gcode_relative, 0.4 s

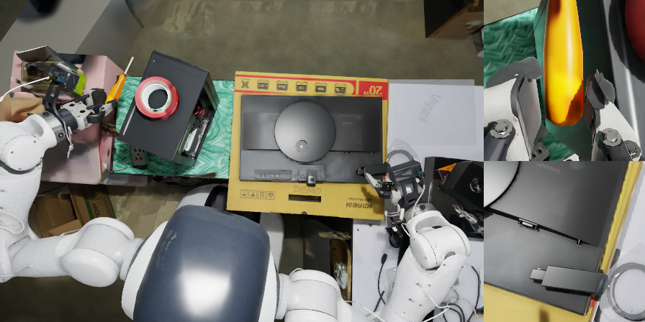R 369 -401 306, 71 38 -59, 53 -85 9, 120. L 348 374 367, 67 -38 -64, -24 -92 30, 26. Camera 236 -35 1182, 5 3 -100, 25 -97 -2

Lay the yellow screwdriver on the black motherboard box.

T1 G91 G1 X9.1 Y32.7 Z16.3 A-3.2 B-1.6 C7.3 S120.2
T2 G91 G1 X25.8 Y-25.1 Z37.9 A0.1 B1.0 C-5.0 S0.0
